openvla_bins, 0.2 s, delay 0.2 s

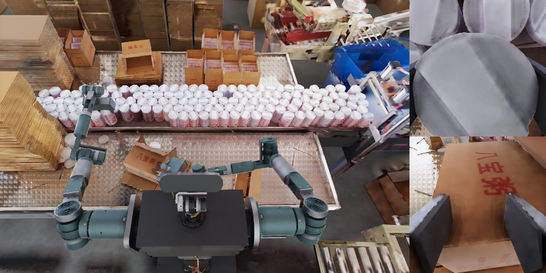R -254 165 1253, -81 -16 56, 48 -73 48, 40. L -597 -154 1432, -3 27 96, 100 0 3, 62. Camera 1314, 2 -54 -84

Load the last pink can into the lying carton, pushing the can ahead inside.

128 128 128 128 128 128 127 138 135 116 128 128 128 67
